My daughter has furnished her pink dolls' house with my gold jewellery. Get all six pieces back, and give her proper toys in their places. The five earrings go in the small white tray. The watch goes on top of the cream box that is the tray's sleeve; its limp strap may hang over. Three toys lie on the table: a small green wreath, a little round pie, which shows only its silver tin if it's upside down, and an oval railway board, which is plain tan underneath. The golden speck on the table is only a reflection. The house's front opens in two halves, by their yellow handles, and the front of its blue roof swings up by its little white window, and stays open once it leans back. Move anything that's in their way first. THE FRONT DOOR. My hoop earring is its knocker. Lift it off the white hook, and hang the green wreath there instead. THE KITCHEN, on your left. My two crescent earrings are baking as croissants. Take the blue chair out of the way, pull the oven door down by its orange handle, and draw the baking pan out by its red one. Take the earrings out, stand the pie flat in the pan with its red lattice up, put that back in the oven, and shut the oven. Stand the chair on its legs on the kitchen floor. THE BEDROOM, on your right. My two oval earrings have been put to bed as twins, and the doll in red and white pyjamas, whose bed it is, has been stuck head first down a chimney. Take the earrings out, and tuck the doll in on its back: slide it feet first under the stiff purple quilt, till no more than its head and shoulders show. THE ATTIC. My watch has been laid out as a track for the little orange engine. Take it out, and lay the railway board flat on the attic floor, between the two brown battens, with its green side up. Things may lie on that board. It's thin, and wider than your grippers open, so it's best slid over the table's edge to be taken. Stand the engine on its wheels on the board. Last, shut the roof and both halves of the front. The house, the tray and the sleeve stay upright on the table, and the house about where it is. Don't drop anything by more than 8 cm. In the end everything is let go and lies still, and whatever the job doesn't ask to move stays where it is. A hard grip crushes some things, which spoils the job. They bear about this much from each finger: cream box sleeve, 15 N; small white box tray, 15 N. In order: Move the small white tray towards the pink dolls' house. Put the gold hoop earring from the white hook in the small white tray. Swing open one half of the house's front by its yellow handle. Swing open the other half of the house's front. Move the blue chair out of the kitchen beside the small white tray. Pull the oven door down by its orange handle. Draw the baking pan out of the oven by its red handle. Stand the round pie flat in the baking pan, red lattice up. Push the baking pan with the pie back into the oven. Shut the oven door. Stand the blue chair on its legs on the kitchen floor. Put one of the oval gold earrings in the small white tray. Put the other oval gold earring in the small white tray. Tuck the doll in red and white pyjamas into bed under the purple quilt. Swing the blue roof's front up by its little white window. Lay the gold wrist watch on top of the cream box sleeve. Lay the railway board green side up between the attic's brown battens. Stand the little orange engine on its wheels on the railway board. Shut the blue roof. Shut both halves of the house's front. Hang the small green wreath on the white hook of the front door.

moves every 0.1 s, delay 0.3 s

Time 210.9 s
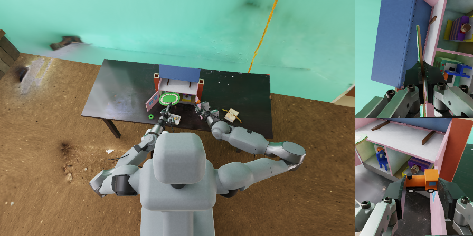C562 R535772426467542585593500536039e638721315 L497772427534500594518598493003e403780294

L518503519504498510498e524511518
L512506520502499505498e525511510
L506507524501499503498
L504506525501498504498
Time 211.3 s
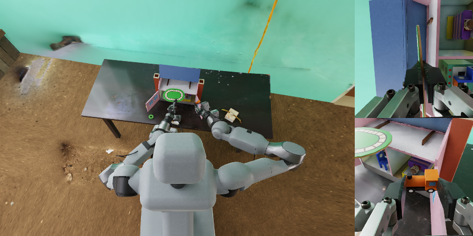C562 R536772426467542585593500536039e638721315 L504774434531499595504600499003e412784302

L503501517501499503498e516506507
L504502513e516506502
L500504513
L499504513
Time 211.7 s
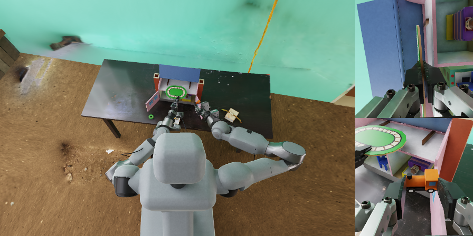C562 R536772426467542585593500536039e638721315 L506776442530499595499600501003e418787305

L500500511
L500499510
L501500509
L500499510
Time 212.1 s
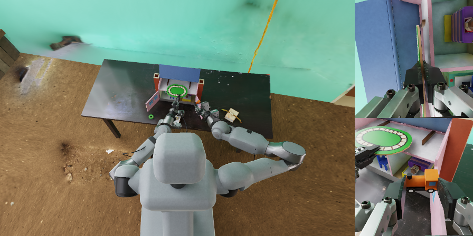C562 R536772426467542585593500536039e638721315 L507778445530500595499600500003e422788307

L500499510
L500498507
L500498504
L500497502
